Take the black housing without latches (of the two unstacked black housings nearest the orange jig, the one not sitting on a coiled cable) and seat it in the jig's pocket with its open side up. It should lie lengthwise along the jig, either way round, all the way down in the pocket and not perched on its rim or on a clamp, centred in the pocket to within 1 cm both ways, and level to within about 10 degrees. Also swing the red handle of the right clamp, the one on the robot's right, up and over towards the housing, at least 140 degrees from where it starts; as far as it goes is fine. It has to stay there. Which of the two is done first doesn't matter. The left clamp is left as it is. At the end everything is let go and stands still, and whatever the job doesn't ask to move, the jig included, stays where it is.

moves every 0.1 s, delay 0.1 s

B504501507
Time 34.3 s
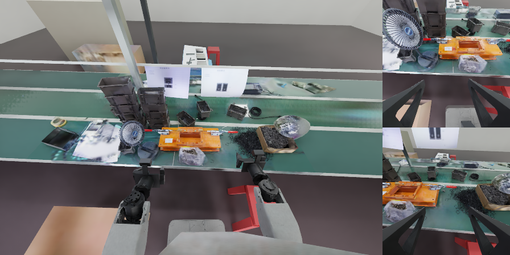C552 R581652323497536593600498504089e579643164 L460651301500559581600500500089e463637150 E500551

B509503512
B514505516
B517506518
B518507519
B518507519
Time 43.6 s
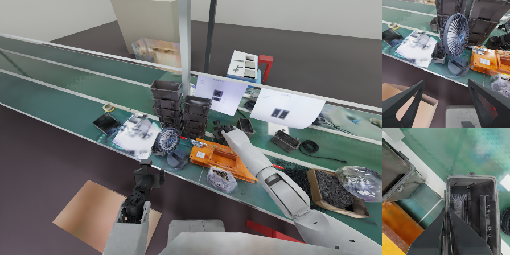C551 R556707396484588545592496540008e591636268 L456655308500559581600500500089e458638157 E500551

R500497501
R500497501
R500498500 L500498500
L500498500
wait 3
R500498500
L500498500
R500491500
R500485499
R503469490500489500492
R507457482500479500492
R517447472501473498492e578472494
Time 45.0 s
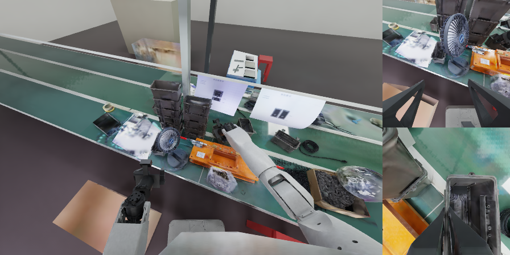C551 R553701393478588543588498548008e596634268 L456655308500559581600500500089e458638157 E500551

R525438468502471496492e586461495
R520434454501469497492e589456489
R512432439501466499492e589452483
R507442422500467500492e586455472 L501498500
R504452406499468500492e583457463 L500498500
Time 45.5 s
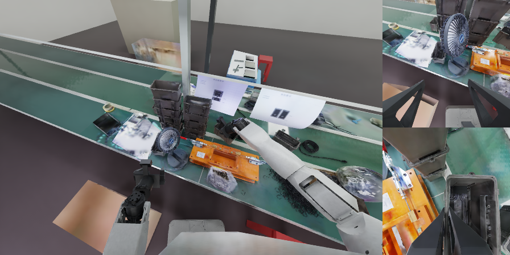C551 R557682382467587536568496573008e622625264 L456655308500559581600500500089e458638157 E500551

R501466394498470500492e576461454
R499477386498472501492e570464448
R498489391497476502492e558470449
R496502398496480501492e546476452 L501498500
R496509425496487501492e529484465 L500498500
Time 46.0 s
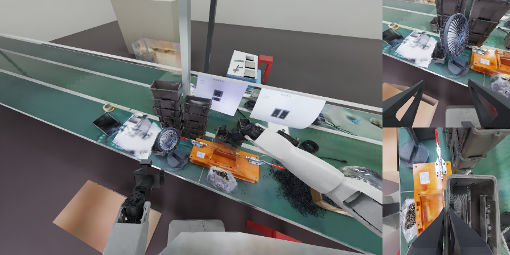C551 R556671353456586525542495591008e643615253 L456655308500559581600500500089e458638157 E500551

R498510458498494500492e514492480
R501507488
R499495503
R499494503
R500496502
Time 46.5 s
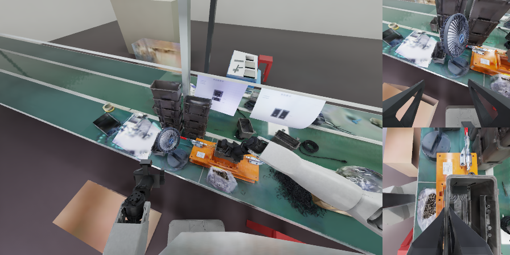C551 R555676335453587517533499594008e650612244 L456655308500559581600500500089e458638157 E500551

R500497502
R500497502
R500497501
R500497501
R500498500
R500498500
R500498500
R500498500
hold
L500498500
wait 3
R499500499
R498502497
R495506494500501501492
R492509491
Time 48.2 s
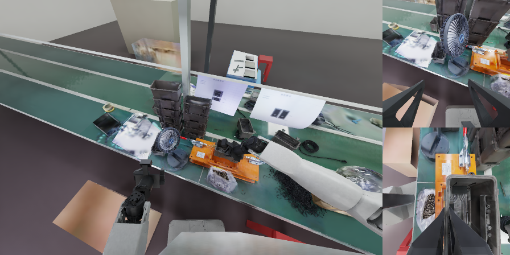C551 R555675336454587519534498594009e650612244 L456655308500559581600500500089e458638157 E500551

R492513489 L500498500
R493517488499499502492
R496519493
R500521496 L500498500
R501524498 L500498500
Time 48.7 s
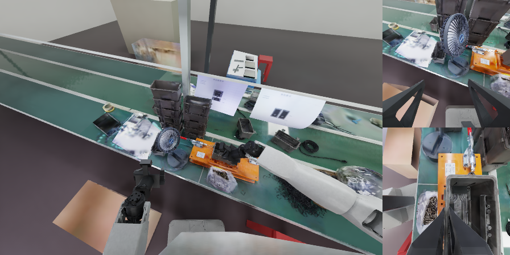C551 R552682333451585519534498594009e648615242 L456655308500559581600500500089e458638157 E500551

R499525497 L500498500
R498523497 L500498501
R499520498
R499517498 L500498500
R498518498 L500498500
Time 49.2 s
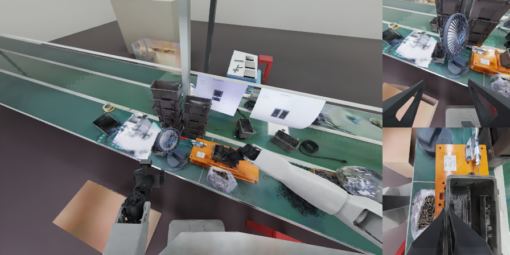C551 R553690334451585519533498594009e646618241 L456655308500559581600500499089e458638157 E500551

R499518498 L500498501
R499519498 L500498500
R500519498500502498517
R500519497500502497517
R501517496500502497513
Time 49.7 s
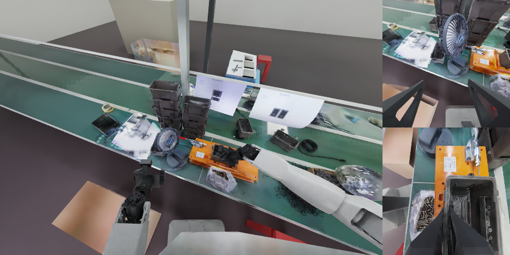C551 R552692335450584519533498594017e645618242 L456655308500559581600500500089e458638157 E500551

R501505496
R503501498
R503501498
R502501498
hold
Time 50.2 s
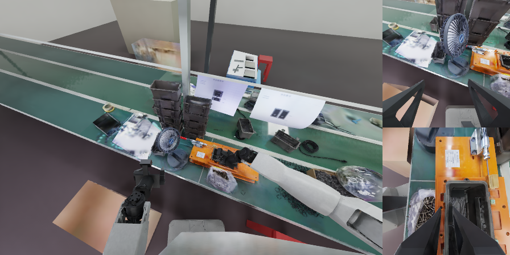C551 R552696333452585519534498594024e644620241 L456655308500559581600500500089e458638157 E500551

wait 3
R503491499
R505483498
R513469497
R521459496
R541471495500500501500
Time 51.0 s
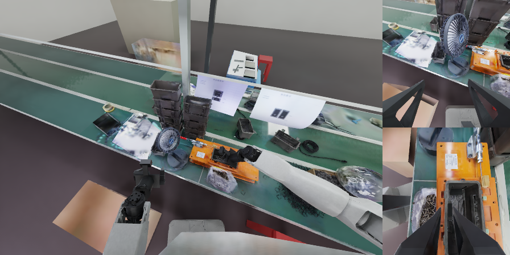C551 R554688332452585520534498594024e648616239 L456655308500559581600500500089e458638157 E500551

R559488494
R570505491499500499505
R571511488498500499505
R569509491499500500505
R568507493
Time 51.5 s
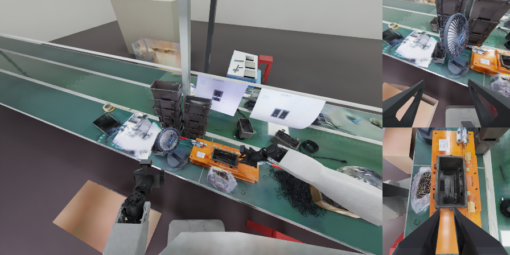C551 R582683330450584520533498594028e661600232 L456655308500559581600500500089e458638157 E500551

R568507494499501500500e514478483
R569507493e511480484
R566510490498501501505
R565512487498500501505
R567508492
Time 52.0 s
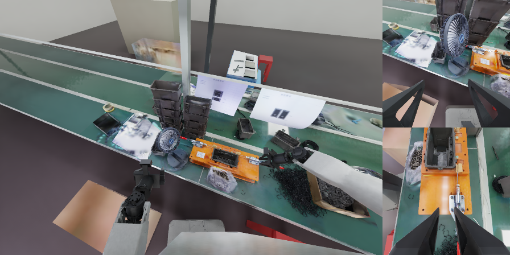C551 R614686328448583519533499594032e668590225 L456655308500559581600500500089e458638157 E500551

R566505493499500500500
R559504495
R551504497500501501500
R533503497
R520502498
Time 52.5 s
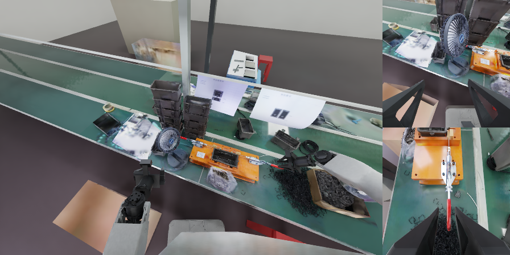C551 R644689326447583519533499594033e670585223 L456655308500559581600500500089e458638157 E500551

R507501498
hold
hold
R498500499
hold
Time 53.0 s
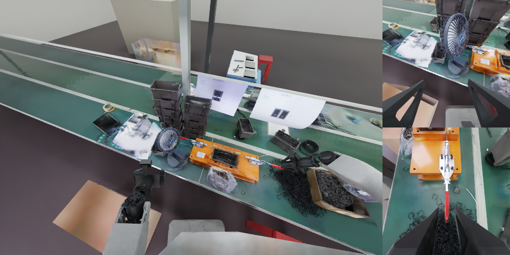C551 R647689325447582519533500594033e670586223 L456655308500559581600500500089e458638157 E500551

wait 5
R500498500
hold
hold
R500502500
R500505500
R499514500500500500496
R498520501
R498521500500500500492
R497519500500500500495
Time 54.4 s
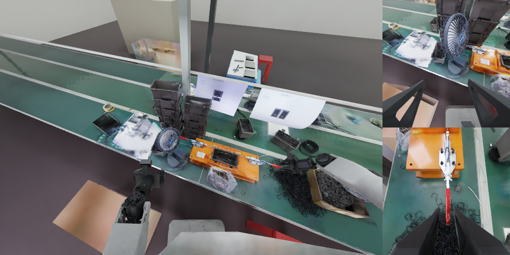C551 R647696324446582519534501594029e668590224 L456655308500559581600500500089e458638157 E500551

R499510502
R499506502
R499502502500500500495
R500499501500500500495
R499498501500499500492
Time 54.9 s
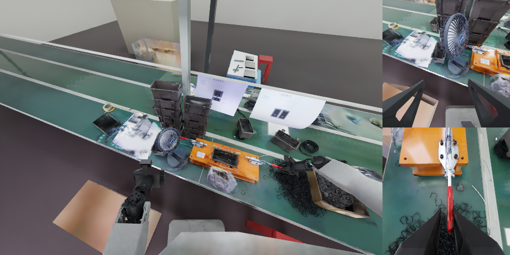C551 R647701324446582519534500594022e666595225 L456655308500559581600500500089e458638157 E500551

R500498500499499500492
R499498499499499500492
R498499498499499500494
R499499498500500500495
R499499499500500500495
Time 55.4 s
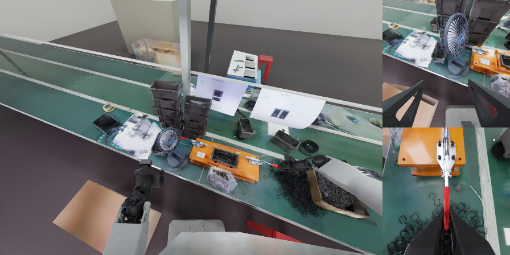C551 R647701325447582520534500594012e666595225 L456655308500559581600500500089e458638157 E500551

R499499500500500500495
R499498500500500500506
R499492500
R499486500499500499500
R495473501499499498500
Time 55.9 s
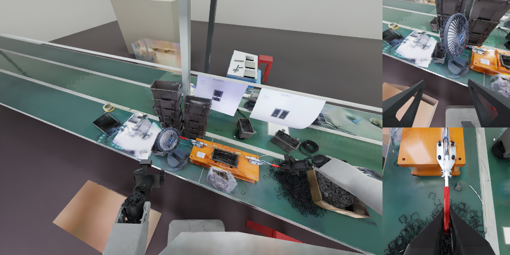C551 R647700325448583519534500594012e666593225 L456655308500559581600500500089e458638157 E500551

R492462502499499498500
R484457504499499499500
R479459506499500498500
R475465509499500497500
R469468511
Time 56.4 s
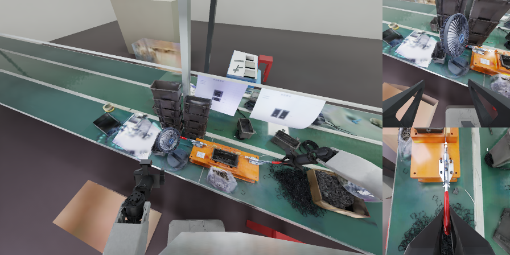C551 R643684327454587517535500594012e671583224 L456655308500559581600500500089e458638157 E500551

R462475511499499499500
R457480513499499499500
R452488515500498500500
R449495516500499500500
R452505517500500499500e484534513
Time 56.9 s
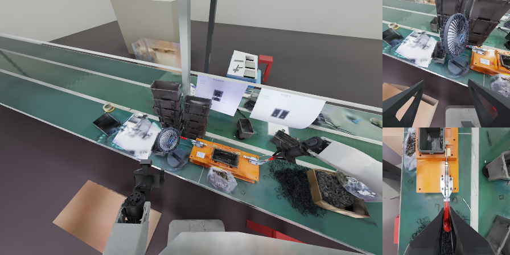C551 R627674333458590514533501594012e670583227 L456655308500559581600500500089e458638157 E500551

R456512516500500498500e481537513
R460521514500501499500
R466526512500501497500
R475528509499501497500
R482527507
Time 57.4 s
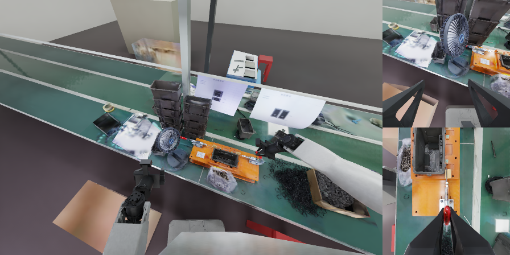C551 R607682340461591514533499594012e662599233 L456655308500559581600500500089e458638157 E500551

R490520504499500499500
R496514502
R499507501
R501503500
R503501500
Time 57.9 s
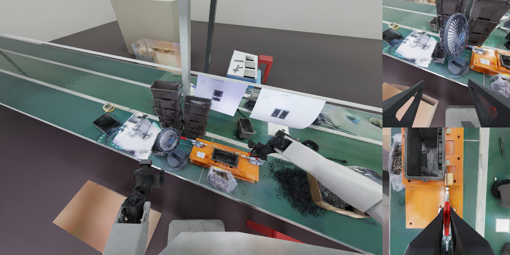C551 R602689341463592513533500594011e657605237 L456655308500559581600500500089e458638157 E500551

R503501500
R503501500
R503501500
R503500500
R503500500
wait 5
R501499500500501499524
R501499500500501499524
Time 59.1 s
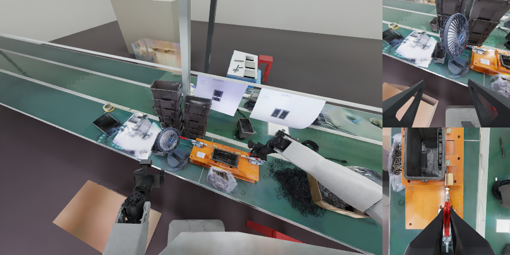C551 R602690341463592513533500594016e657605237 L456655308500559581600500500089e458638157 E500551

R498497500500500500516
R497495502
R497495502
R498496502
R499496501
R499490501
R499484500
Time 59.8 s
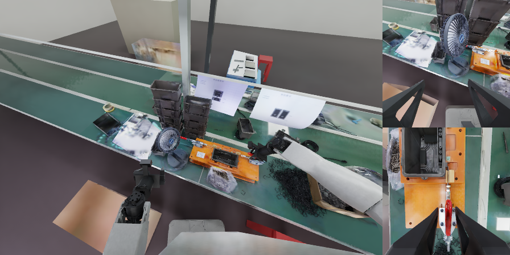C551 R603691340464592512533500594035e657605236 L456655308500559581600500500089e458638157 E500551

R506469497
R512456495
R523456490
R530464486
R524478484
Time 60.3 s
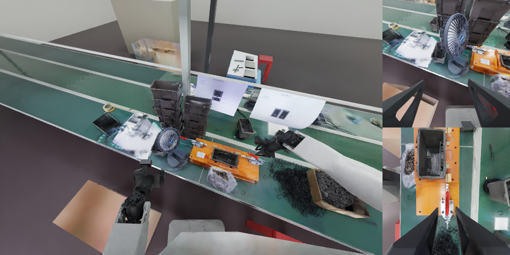C551 R607673339463592514534499594035e663596234 L456655308500559581600500500089e458638157 E500551

R516489486
R505496493
R499498497
R499499499
R499499499
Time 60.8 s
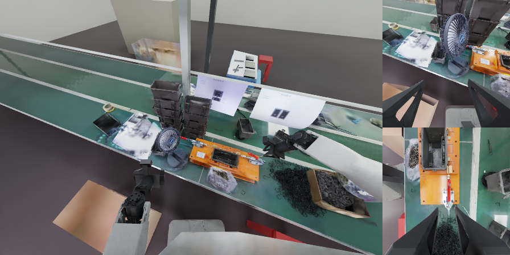C551 R613669335465593513534500594035e668588230 L456655308500559581600500500089e458638157 E500551

hold
hold
hold
hold
hold
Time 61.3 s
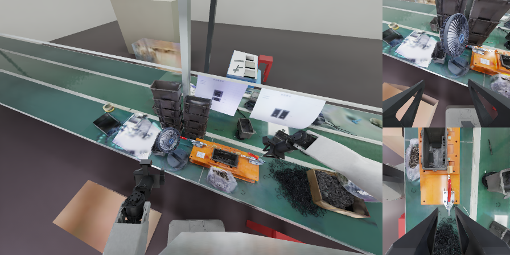C551 R613669335465593513534500594035e668588230 L456655308500559581600500500089e458638157 E500551

hold
hold
hold
hold
hold
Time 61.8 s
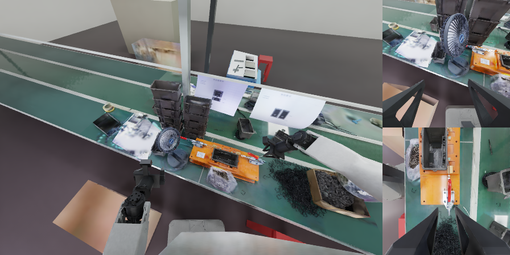C551 R613669335465593513534500594035e668588230 L456655308500559581600500500089e458638157 E500551

done
